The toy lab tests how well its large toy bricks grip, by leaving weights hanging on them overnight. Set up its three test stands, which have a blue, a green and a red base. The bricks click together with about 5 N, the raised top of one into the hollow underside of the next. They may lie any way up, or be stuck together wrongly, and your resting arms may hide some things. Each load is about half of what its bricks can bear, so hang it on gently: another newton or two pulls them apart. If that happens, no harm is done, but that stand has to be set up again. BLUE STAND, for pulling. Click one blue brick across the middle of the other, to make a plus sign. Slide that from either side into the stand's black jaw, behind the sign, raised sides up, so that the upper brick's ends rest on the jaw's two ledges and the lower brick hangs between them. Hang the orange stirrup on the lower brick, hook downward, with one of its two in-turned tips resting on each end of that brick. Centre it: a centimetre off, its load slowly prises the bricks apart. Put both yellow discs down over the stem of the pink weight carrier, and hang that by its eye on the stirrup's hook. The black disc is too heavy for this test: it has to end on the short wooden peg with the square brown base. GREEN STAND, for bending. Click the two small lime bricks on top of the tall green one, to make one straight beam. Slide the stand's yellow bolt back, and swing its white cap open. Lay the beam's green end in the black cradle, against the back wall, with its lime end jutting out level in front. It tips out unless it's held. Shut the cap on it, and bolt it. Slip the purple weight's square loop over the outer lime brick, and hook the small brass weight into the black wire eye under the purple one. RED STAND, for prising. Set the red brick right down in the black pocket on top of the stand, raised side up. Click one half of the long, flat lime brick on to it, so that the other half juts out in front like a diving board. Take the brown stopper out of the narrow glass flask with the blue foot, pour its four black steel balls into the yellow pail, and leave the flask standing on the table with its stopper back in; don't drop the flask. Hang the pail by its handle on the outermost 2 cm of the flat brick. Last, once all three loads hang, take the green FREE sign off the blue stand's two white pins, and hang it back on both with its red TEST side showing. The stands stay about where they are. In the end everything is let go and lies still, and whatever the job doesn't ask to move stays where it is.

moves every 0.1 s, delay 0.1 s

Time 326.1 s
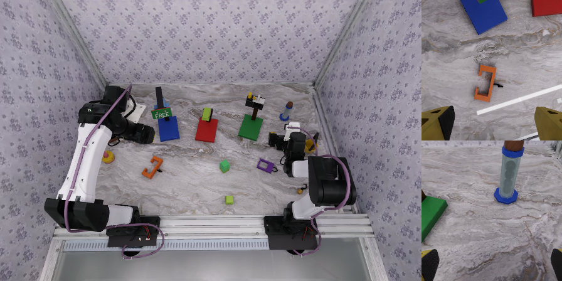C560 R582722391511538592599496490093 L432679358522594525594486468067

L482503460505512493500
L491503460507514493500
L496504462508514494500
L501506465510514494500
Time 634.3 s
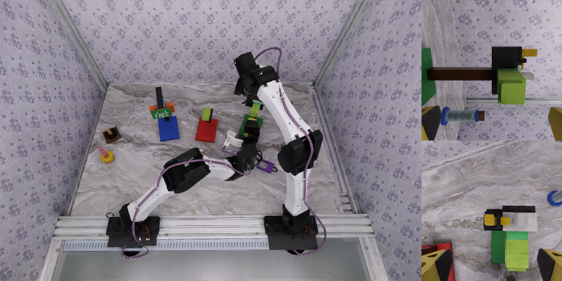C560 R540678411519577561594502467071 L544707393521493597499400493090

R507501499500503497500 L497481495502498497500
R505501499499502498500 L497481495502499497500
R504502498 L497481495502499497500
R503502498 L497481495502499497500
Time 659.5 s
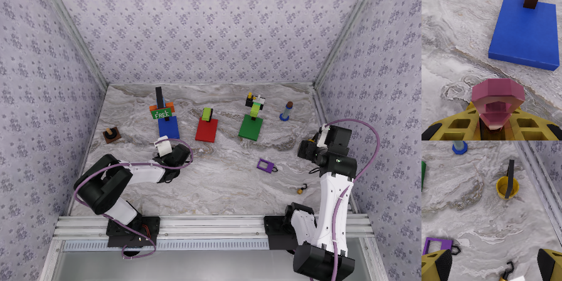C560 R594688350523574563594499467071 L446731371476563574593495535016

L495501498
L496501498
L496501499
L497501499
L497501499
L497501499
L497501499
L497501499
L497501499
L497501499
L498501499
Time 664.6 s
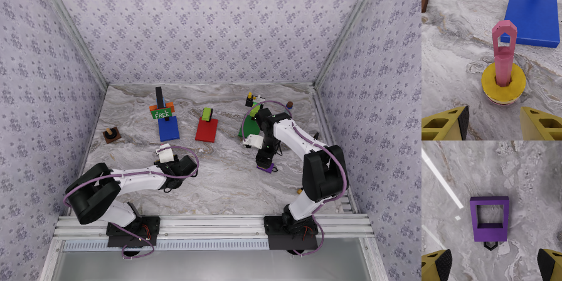C560 R559722359501600503544496590071 L447726359471563572594503534042

R513514486493501497500 L509488505503499493500
R511510486493500497500 L508489504503499494500
R509509486493500497500 L507491503502499495500
R509509485493500496500 L506492503502499495500
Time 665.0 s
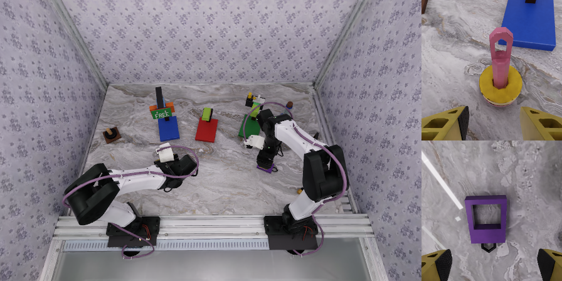C560 R560723359501600504544496590071 L448725359472563572594502535042

R509509485493500497500 L506492503502499495500
R510509485493500496500 L506492503502499495500
R510509484493500496500 L505492503502499495500
R510509484492500496500 L505492503502499495500
R510509484492500497500 L506492503502499495500
R509509484492500497500 L506492503502499495500
R509509484492501497500 L506492503502499495500
R509509484493501497500 L506492503502499495500
R509509484492501497500 L505492503502499495500
R509509484492501497500 L505494503502499496500
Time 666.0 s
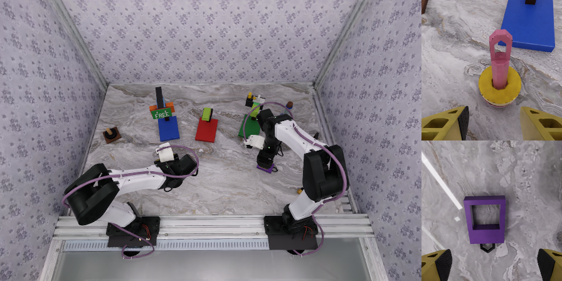C560 R560723360501600504544496590071 L448724360472563573594500535042

R509509483492501497500 L503497501
R509509484492501497500 L502499501
R509509484492501497500 L502499501
R509509484492501496500 L502499501
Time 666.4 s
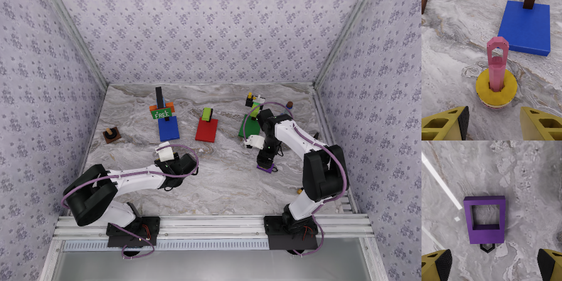C560 R560723360501600504544496590071 L449723360473562573593498536042

R509509484492501497500 L502499501
R509509484492501497500 L502499501
R509509484493501497500 L502499500
R509509484493501497500
R509509484493501497500
R509509483492501497500
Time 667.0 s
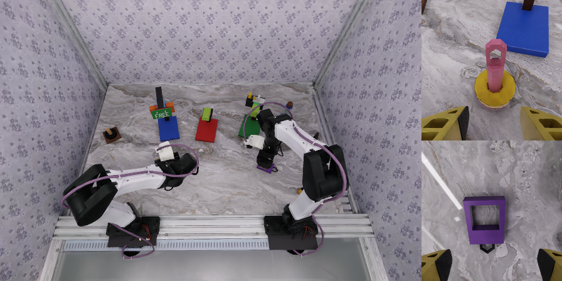C560 R560723360501600504544496590071 L449723360473562574593497536043

R510509483492501496500
R508507485493500497500
R508506486493500497500
R508506486493500497500
R508506486493500497500
R508506486493500497500
R508506486493500497500
R507505486494500497500
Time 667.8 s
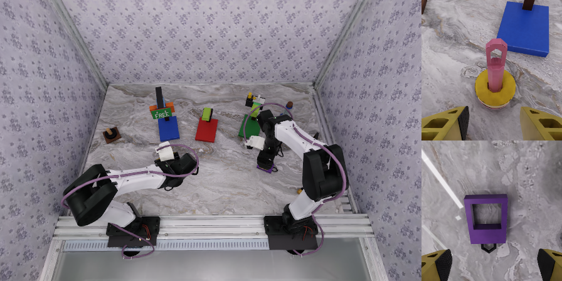C560 R561724359502600502544497590071 L449723360473562574593497536043

R505503488495500498500
R504501491496500498500
R503500493497500499500
R502500493497500499500
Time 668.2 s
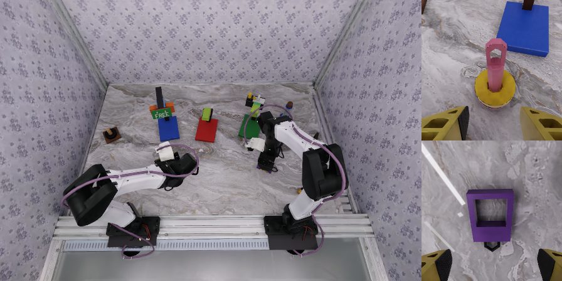C560 R562725357503600500544498590071 L449723360473562574593497536043

R502500493497500499500
R502500493497500499500
R502500493497500499500
R502500493497500499500
R502500494
R501500496
R501500498
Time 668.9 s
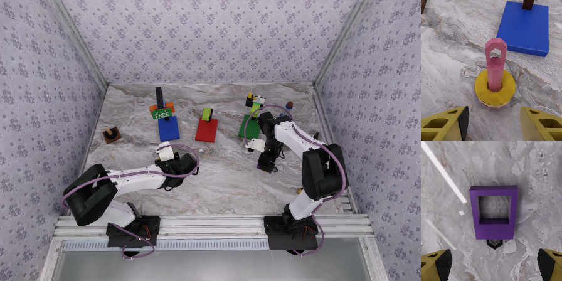C560 R562725356504600498544500590071 L449723360474562574593497536043

hold
R502507500
R503513500501500499500
R503516501
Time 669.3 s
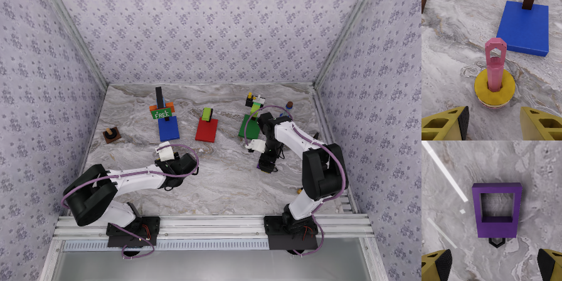C560 R563726354505600496544501590071 L449723360474562573593497536043

R500513507504500500500
R498510514506499501500
R498509515507499501500
R498510514506499501500
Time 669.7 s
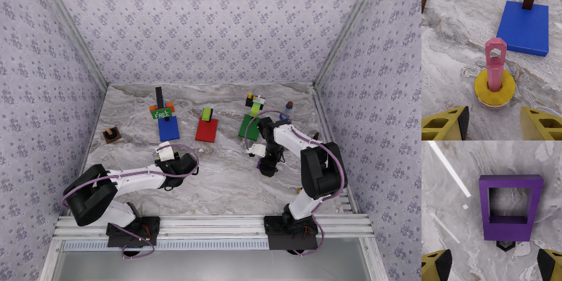C560 R564730352507600493544503590071 L449723360474562573593497536043

R499511513506500501500
R499511514506500501500
R498509514506500501500
R497505514506500501500
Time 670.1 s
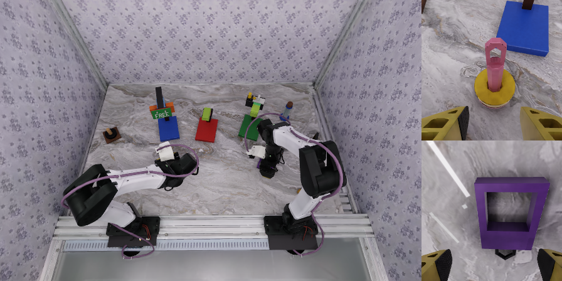C560 R565733352507599493544503590071 L449723360474562573593497536043

R497503514506500502500
R497502513506500502500
R497502512506500501500
R497501511506500501500
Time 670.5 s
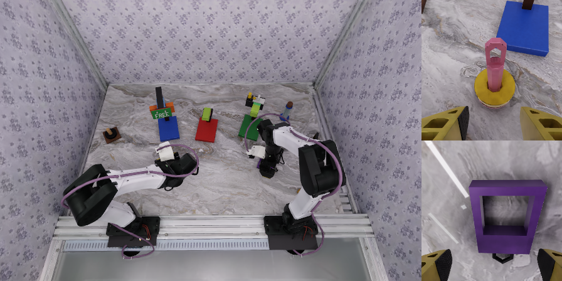C560 R565734352507600494544502590071 L449723360474562573593497536043

R497501512506500501500
R496500512506500502500
R496500512506500502500
R496500512505500502500
R496500512505500502500
R496500512505500502500
R496500512505500502500
R496500512505500502500
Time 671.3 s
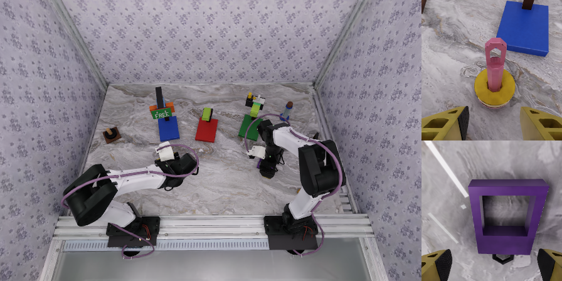C560 R565734353507600494544502590071 L449723360474562573593497536043

R496500511505500502500
R497499509504500501500
R498499506
R498499504
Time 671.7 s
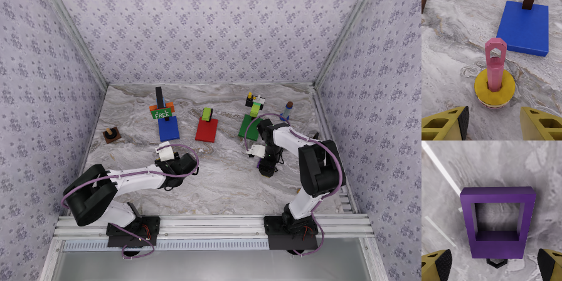C560 R565734354507600497544500590071 L449723360474562573593497536043

R498499504
R498499503
R499499503
R499499503
R498499503
R499499503
R499499503
R499499503
R499499503
R499499503
R499499503
R499499502
R499499502
R499499502
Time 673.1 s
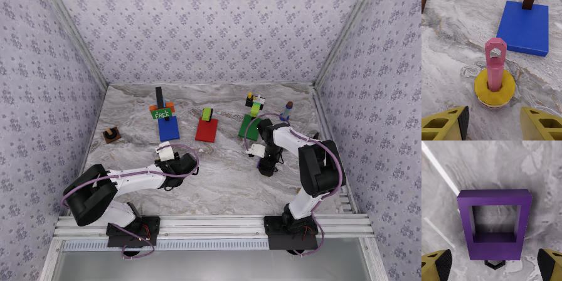C560 R565734355506600498544499590071 L449723360474562573593497536043

R499502501
R500505501502500501500
R500507500
R501510498
R501509497501500501500
R501507498
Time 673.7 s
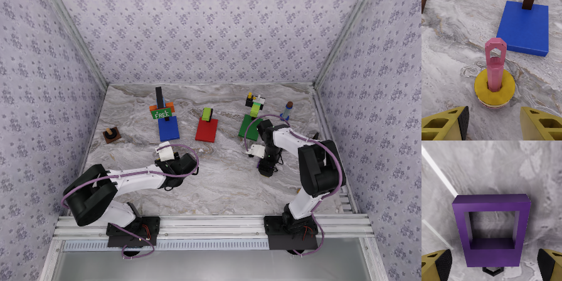C560 R565736355506600500544497590071 L449723360474562573593497536043

R501505498
R500502499500500500464
R500502498500500500464
R500502497500500500481
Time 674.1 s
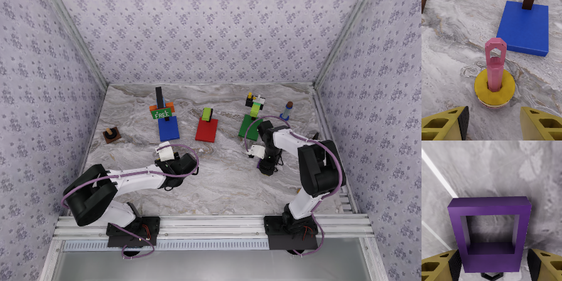C560 R565737356506600501544497590050 L449723360474562573593497536043

R500502497499500500489
R500502497499500500489
R500502497499500500489
R500502497
R500502497
R500502497
R500502497
R500502497
R500502497
R500502497
R500502497
R500502497
R500502497
R500494499501500500490
R499486502502500501490
R500477499
R500467497
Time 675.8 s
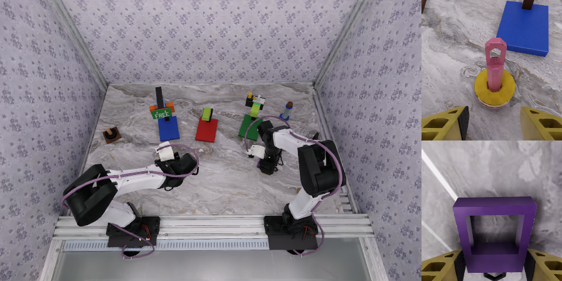C560 R565737356506600501544496590047 L449723360474562573593497536043

R497468496501498501490
R494474498501497500490
R494475498501497500490
R495471498502498499490
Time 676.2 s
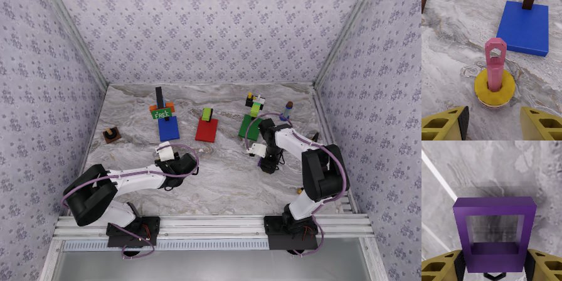C560 R565732355505600502543496590047 L449723360474562573593497536043

R497476500504501499490
R498484501505503500490
R499486501507504498490
R500486501509505496490
